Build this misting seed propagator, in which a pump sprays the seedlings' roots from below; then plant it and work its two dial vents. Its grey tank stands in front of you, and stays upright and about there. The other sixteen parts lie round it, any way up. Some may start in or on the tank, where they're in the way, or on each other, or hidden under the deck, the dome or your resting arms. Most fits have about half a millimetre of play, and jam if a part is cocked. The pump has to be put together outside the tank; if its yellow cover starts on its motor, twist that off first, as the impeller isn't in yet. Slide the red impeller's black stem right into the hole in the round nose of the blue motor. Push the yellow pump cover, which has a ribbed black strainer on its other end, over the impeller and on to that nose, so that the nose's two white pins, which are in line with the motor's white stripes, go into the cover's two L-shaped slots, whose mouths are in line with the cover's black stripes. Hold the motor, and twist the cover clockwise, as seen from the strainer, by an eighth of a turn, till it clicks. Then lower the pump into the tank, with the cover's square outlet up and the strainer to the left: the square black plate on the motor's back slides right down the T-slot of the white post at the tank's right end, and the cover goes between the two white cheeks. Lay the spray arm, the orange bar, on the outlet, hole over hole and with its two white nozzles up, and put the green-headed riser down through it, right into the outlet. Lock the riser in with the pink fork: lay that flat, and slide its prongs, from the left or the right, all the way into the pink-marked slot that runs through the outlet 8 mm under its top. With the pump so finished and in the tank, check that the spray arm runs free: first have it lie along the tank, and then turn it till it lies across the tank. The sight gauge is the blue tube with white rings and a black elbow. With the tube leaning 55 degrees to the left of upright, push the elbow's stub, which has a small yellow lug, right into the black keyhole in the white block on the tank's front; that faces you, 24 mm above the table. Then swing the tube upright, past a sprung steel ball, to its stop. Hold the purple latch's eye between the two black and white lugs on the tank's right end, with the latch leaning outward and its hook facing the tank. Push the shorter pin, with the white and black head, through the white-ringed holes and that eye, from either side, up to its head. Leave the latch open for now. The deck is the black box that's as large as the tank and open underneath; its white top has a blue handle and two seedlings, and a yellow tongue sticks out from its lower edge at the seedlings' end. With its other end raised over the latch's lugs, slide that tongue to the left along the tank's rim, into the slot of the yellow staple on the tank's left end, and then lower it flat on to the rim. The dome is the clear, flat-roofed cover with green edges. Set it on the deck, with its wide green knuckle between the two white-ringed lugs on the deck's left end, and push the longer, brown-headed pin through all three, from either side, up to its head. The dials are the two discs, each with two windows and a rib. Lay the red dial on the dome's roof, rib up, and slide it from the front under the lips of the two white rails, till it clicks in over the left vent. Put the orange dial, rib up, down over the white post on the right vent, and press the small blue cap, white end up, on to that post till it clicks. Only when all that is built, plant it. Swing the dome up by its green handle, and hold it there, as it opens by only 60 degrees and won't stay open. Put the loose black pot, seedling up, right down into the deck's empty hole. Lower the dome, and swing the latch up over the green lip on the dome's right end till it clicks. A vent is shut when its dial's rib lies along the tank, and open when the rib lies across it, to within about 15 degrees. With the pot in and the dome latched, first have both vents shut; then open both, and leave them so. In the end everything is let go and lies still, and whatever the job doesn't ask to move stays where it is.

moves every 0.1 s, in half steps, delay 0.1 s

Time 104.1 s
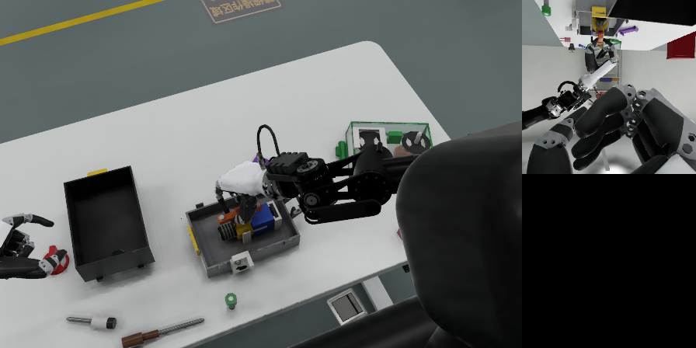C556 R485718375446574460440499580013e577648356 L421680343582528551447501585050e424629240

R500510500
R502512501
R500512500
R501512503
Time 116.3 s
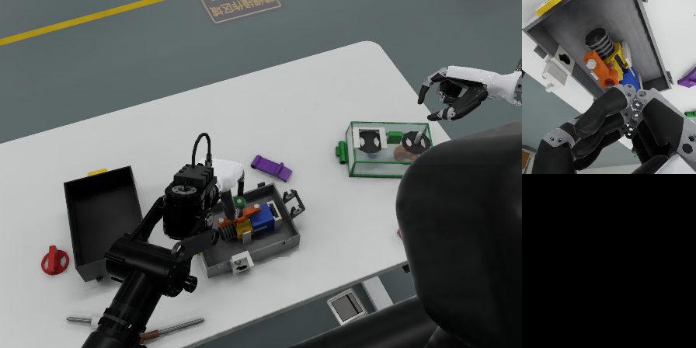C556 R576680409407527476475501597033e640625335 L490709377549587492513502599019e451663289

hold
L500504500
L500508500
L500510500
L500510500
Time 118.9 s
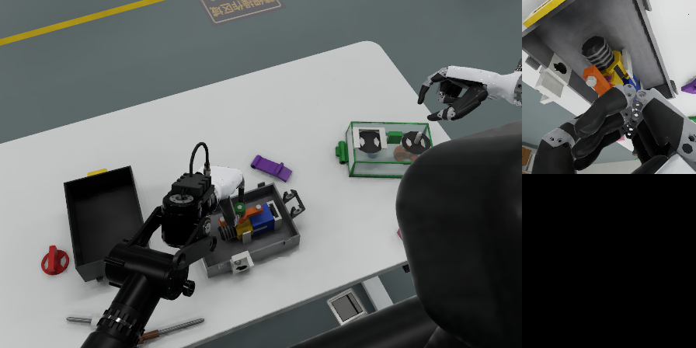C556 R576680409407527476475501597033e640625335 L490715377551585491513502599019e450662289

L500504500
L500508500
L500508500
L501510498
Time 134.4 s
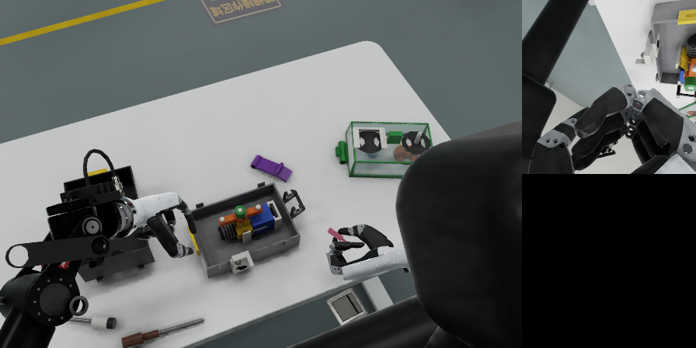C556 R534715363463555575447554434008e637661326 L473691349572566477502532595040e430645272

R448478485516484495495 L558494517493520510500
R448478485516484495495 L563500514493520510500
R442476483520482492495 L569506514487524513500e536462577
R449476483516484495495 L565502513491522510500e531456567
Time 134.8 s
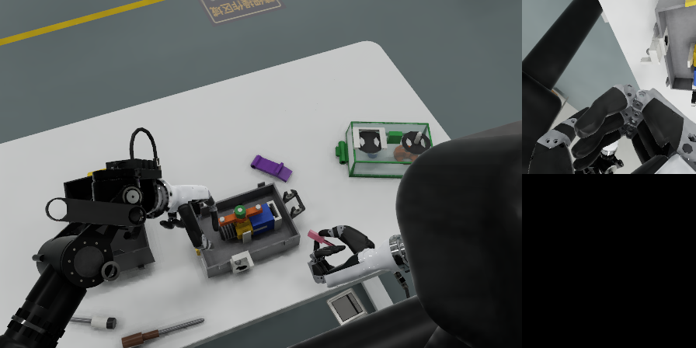C556 R523711360457548577459565436008e631664331 L485694350562568460513542590040e434641283

R446476485516484495495 L530484518501510504500
R437476482522480490495 L510490507
R449476483516484495495e460496540
R449476483516484495495e457488543 Le497466503
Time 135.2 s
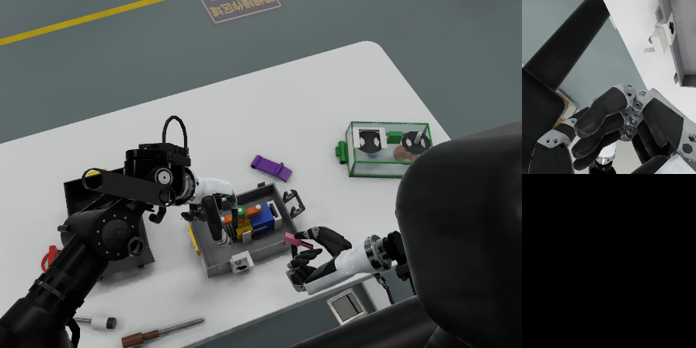C556 R513707356451541577469574440008e622667336 L488692352559569458515542589040e437636290

R442476485522480490495 Le494458504
R450478486516484495495 L495488509
R456480488514486496495
R454484487517486493495e447476542 L499506496
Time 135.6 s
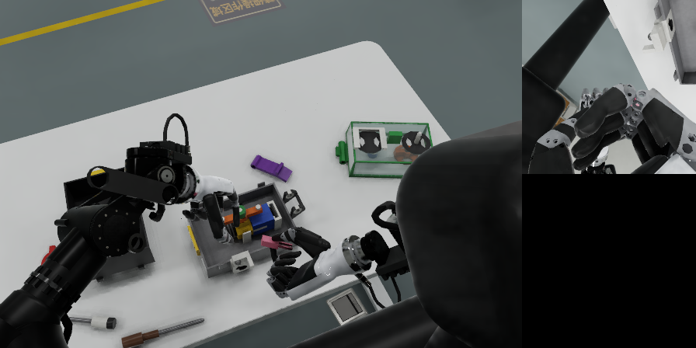C556 R505704354445535576479582447008e614666343 L489691352558569458516542590040e436632290

R449480488516486495495e444466545 L501504498e499458504
R470486495511490497495 Le499452504
R478488497508492496495 L497486510
R477492495508492494495
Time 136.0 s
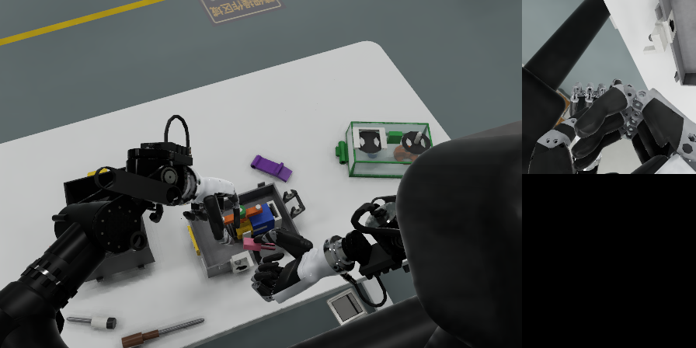C556 R497701352440531574488588453008e605661350 L489691353558569458516541590040e436628291

R475490494509494497495e466466527 L499506496
R479492493507494498495e470460528 L499506496e501472503
R484490499507494498495 Le501470503
R486492498 L498492506
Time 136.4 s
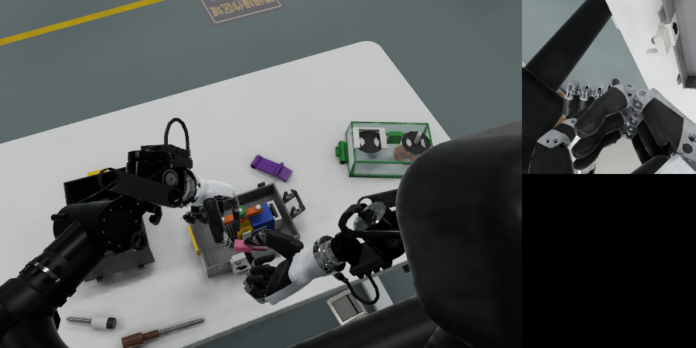C556 R494700351438528573491590457008e600657353 L489692352559569457516543589040e436626291

R489496496503496499495
R489496496505496497495e477462518 L499504497
R486494498e474454521 L499504497
R487492500504496499495 Le501482503
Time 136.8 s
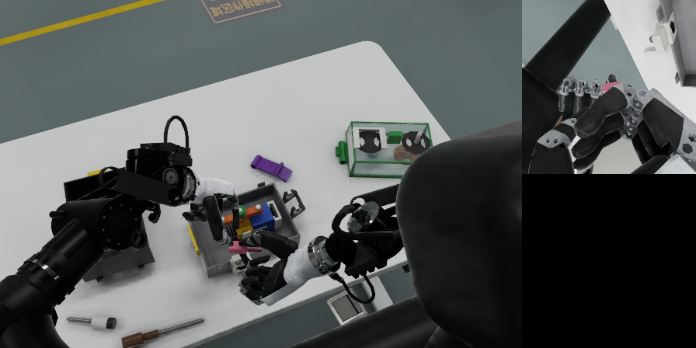C556 R491699350436527572494591460008e596653355 L489692352558569457516542589040e437624291

R492496499 Le501482503
L501496504
hold
hold
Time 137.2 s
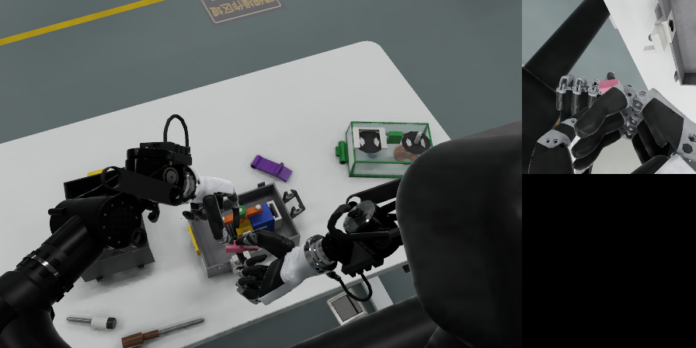C556 R490699350436527572494592460008e594650356 L489692352558569458516542589040e437622291

hold
hold
hold
hold
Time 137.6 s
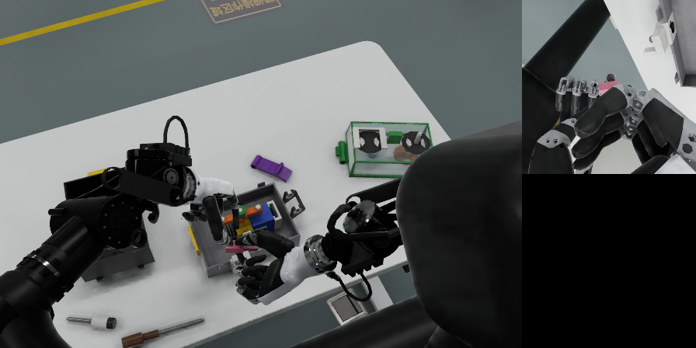C556 R490699350435527571494592460008e594650356 L489692352558569457516542589040e437622291

hold
L497510495503498499500
L494520492
L492524487
L493520489
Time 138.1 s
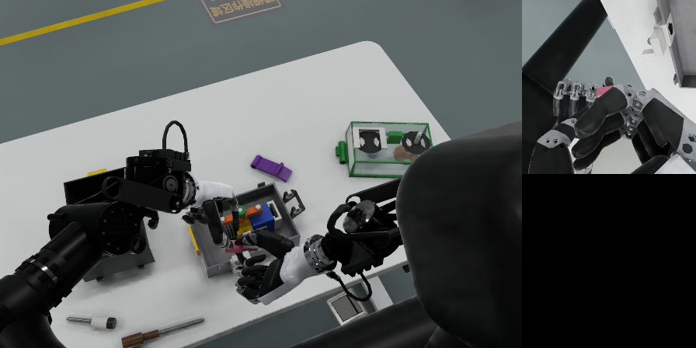C556 R490699350435527571494592460008e594650356 L488695351559569459515541590040e436623290

L494516492501500498500
L496510494
L496510494
L496510494502498501500
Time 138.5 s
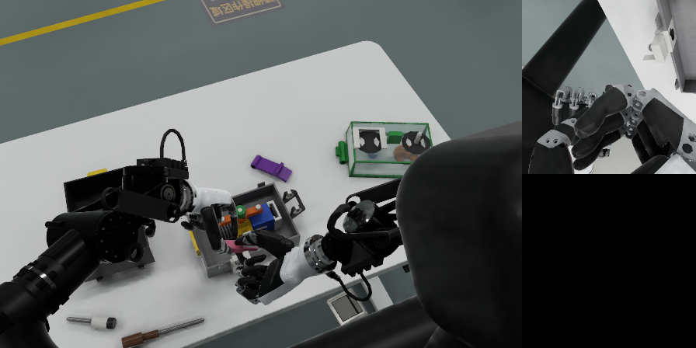C556 R490699350435527571494592460008e594650356 L488697350560569459516540590040e435625289

L496512492
L494512494
L497510497500500500460
L499506497500500500460
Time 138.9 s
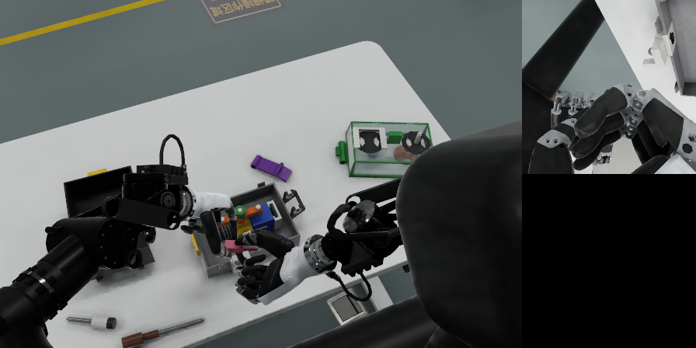C556 R490699350435527571494592460008e594650356 L488698350560569460515539591022e435625289

L499504497500498500482
L499502497500500500482
L499502497498500499482
hold
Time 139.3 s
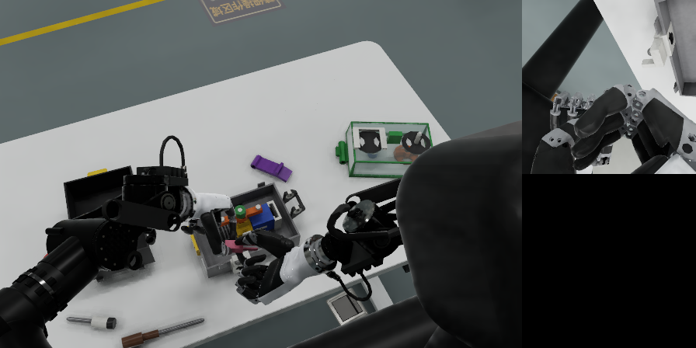C556 R490699350435527571494592460008e594650356 L488698350560569460515539591022e435626289

hold
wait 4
R503500499500500500530
R503500497500500500530
R503502497500500500519
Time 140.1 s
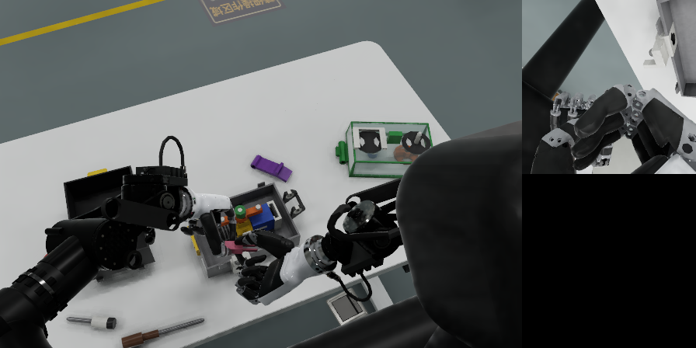C556 R490699349435527571494592460027e594650356 L488699349560569459515540590022e435626289

R501502498500500500505e496488505
R513498485e503482505
R525492474
R528492471
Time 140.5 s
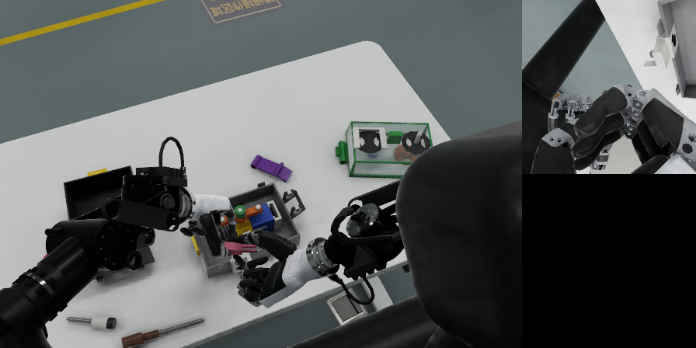C556 R492698347435526572493592461029e595648357 L488699349560569460515540590022e435626289

R516496482
R513500485
R515500486e498478506
R515500486e496472507
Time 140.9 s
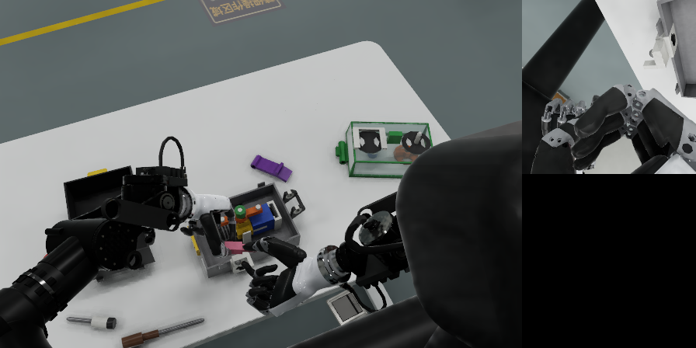C556 R495697343436527572493591460029e597647357 L488699349560569460515540590022e435626289

R512496489
R510498489
R512498489
R513498487e494476504
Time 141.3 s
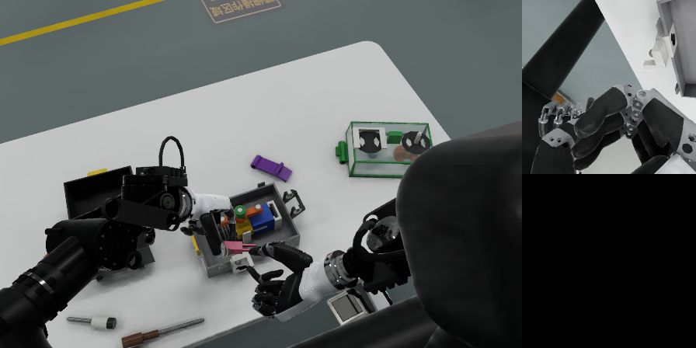C556 R497695341435526572493592461029e596643358 L488699349560569460515540591022e435626289

R509500490e489470507
R504500495
hold
R501502496
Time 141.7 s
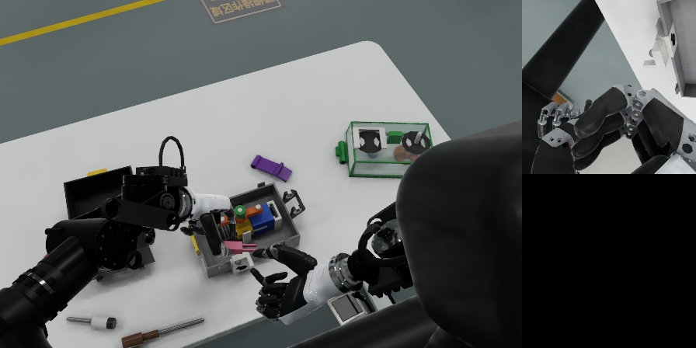C556 R498695341436526572494592461029e596640358 L488699349560569460515540591022e434626288

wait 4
R515498513512492495500 L486492525511492499490
R531494527521486492500 L473484550521484499490
R530494531519490493500 L472488541518484497490
R528494530518490495500 L473516538516486497490
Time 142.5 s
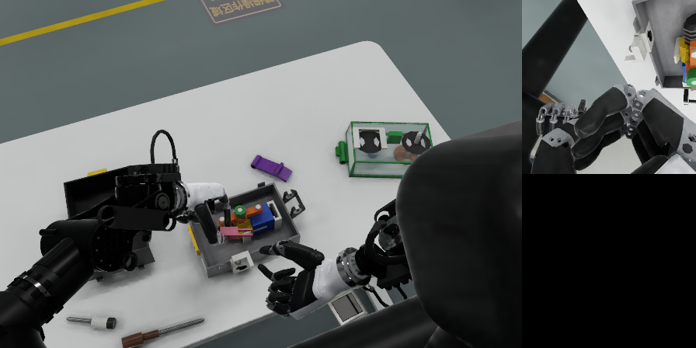C556 R503695344431522569500595469029e600636358 L484696357564572472508529595022e434627287

R530492531521488494500 L471538545518484497490
R532494531521490494500e527462496 L474544540516484497490
R531492529521488494500e527464494 L480550536516486497490
R530492531521488494500 L479554538516486495490
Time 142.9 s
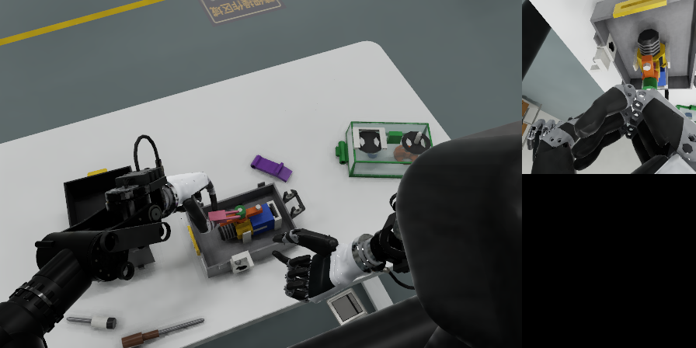C556 R508693348425515565506599484029e605630357 L479702367567574490498515599022e434632287

R531494533521488494500 L480558536514486494490
R538492538525486493500 L482560530511488497490
R545490542528484490500 L488562524509492497490
R549490545530482491500 L495554515507494498490
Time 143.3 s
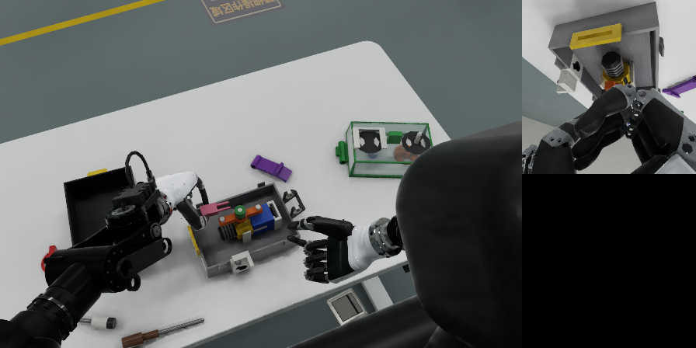C556 R515692355419508558512599503029e613624355 L474713375569573504490504599022e436640288

R546490546530482491500 L498546508504496499490
R549492549530484491500 L498538506503496499490
R547490549532484491500 L496538507503496497490
R547490549530484491500 L500542500505496497490
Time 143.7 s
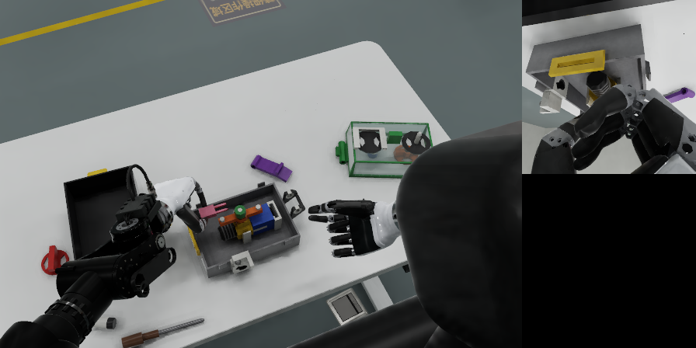C556 R525690363411502546516595527029e621618350 L473720378569572509486500599022e439646289

R548488547530482491500 L503546490504496499490
R547488549532482491500 L510532476
R547488549530484493500 L514514469
R548488547530484493500 L510504468
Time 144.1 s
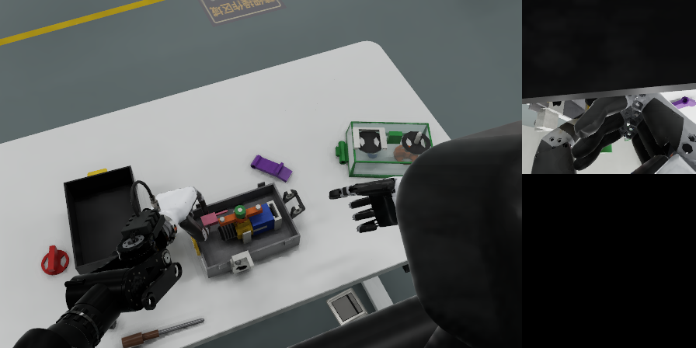C556 R532689370406499534516587547029e627614346 L474725376569571512485498599022e440650288

R548490547530482491500 L506506468e487508475
R548490547530482491500 L502506480e492508480
R548488547532484491500 L500508485
R549490545530484491500 L498504493
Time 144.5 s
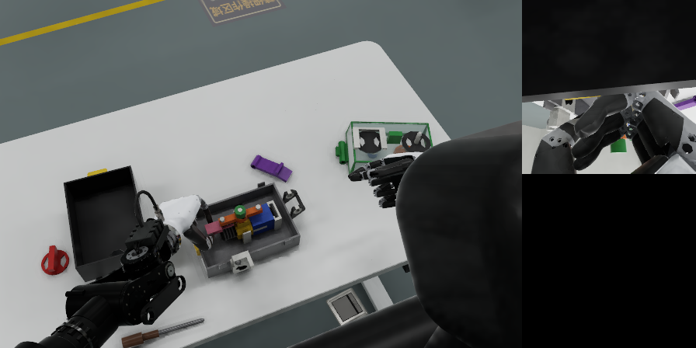C556 R543686379402500518512571569029e632613340 L476725372569571512485498599022e438651284

R549490545530482491500 L497504495
R548490547530482491500 L497504497
R548488547530482491500 L497504497
R549488545532482491500e518510485 L499502497
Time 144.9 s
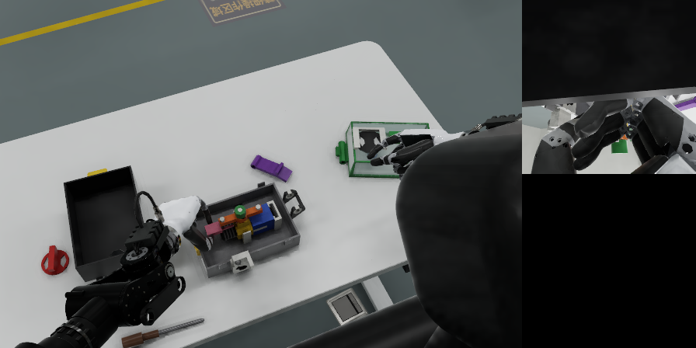C556 R552685387400504504505554584029e636613337 L476725371569571512485498599022e438651284

R549488545532484493500e515512486
R549490545530484493500
R549492543530482491500
R549492543530482491500
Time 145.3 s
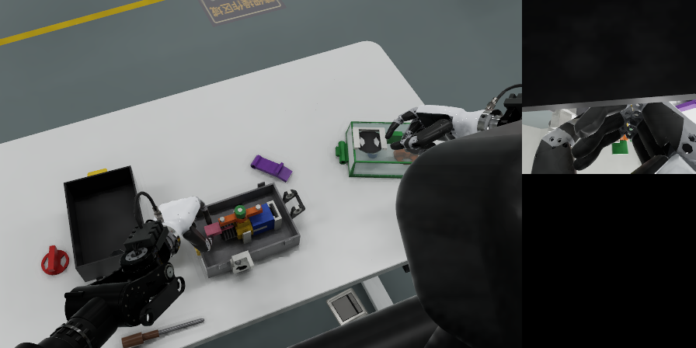C556 R561682396401511491495533594029e637614335 L476726371569571512485498599022e438651284

R549494543528482490500
R544494539526484490500
R538494533523486493500
R531496527518490495500
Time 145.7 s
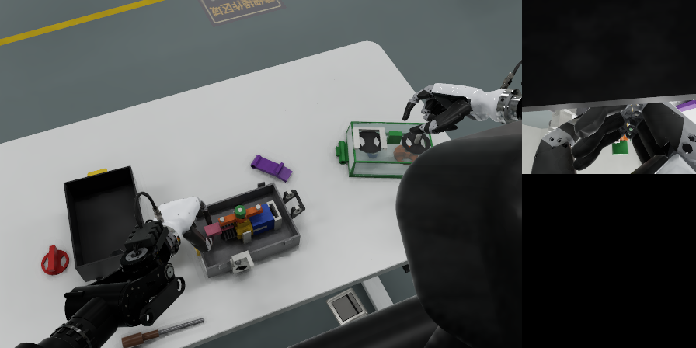C556 R569681403404519482484514598029e637614336 L476726371569571512485498599022e438651284

R518500514509494497500
R515500511508494496500
R515498511510494495500
R517498514509496497500
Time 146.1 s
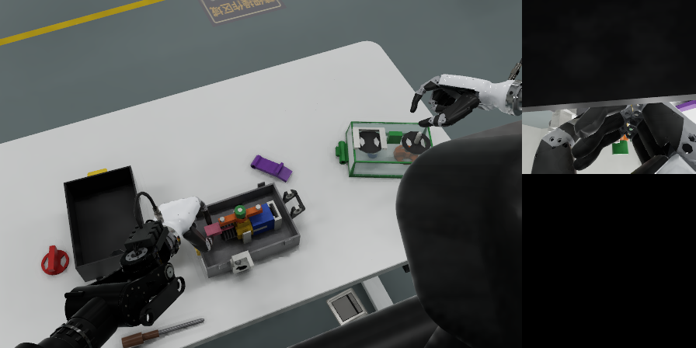C556 R572680406405523479480508598029e636615337 L476726371569571512485498599022e438651284

R513498511507496498500
R513500511508496496500
R510500509505496497500
R510500509505496497500e504512499
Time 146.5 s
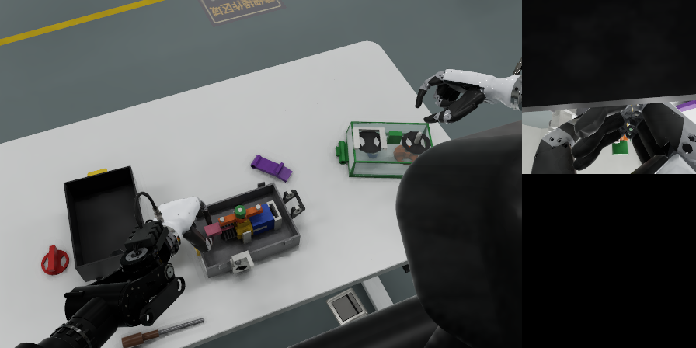C556 R575680408406525477477503597029e636615338 L476726371569571512485498599022e438651284

R510502507505496497500e505512497
R512498508
R510500503
hold
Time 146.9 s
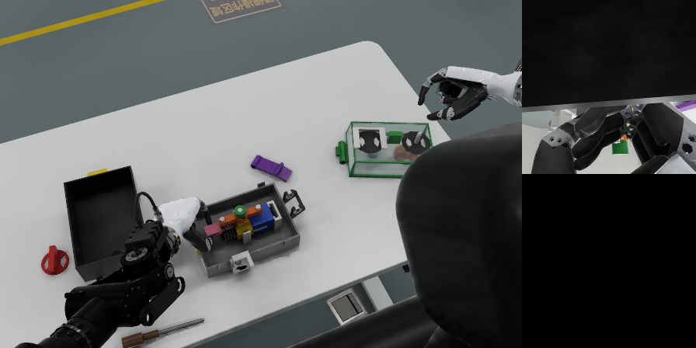C556 R576680409407527476476501597029e636617338 L476726371569571512485498599022e438651284

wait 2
L502500501498496499490
L504498501499492497490
L506498502
L504500501
